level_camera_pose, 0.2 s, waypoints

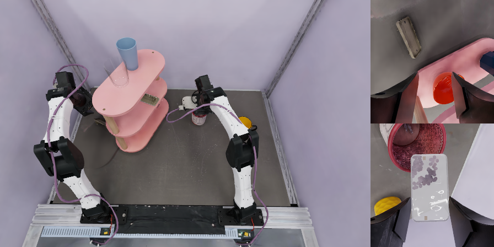R 139 811 615, -4 89 46, -10 -46 88, 54. L -431 780 573, -5 84 54, 64 -39 66, 46. Camera 973, 2 85 53, 100 -2 0
R535703404496589546490454588054 L392695393495584554564461566046

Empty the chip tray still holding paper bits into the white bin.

R536697404496586552490448585042
